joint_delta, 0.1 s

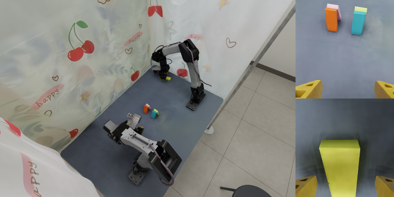R joints -6 118 82 -65 6 -27, 332 -361 20, -19 -8 -98, 36 -93 0, 61. L joints 2 57 35 -58 52 77, 162 186 125, 14 -78 -61, -98 -18 1, 54. Camera -150 456 919, 39 -47 -79, -77 -64 0

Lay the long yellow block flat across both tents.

R500499478508498498499 L500500500500500500501
